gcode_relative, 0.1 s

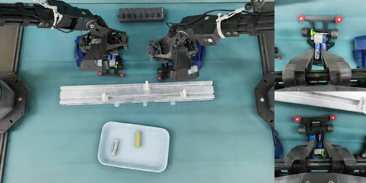R 147 -84 27, -1 15 -99, -18 97 15, 16. L 172 95 28, -2 -22 -98, 5 97 -22, 15. Camera -180 9 792, 27 0 -96, 0 -100 0

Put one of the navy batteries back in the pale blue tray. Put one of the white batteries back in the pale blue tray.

T1 G91 G1 X-0.4 Y0.0 Z-0.8 A0.0 B0.0 C0.0 S15.9
T2 G91 G1 X0.1 Y-0.1 Z-0.8 A0.0 B0.0 C0.0 S14.8
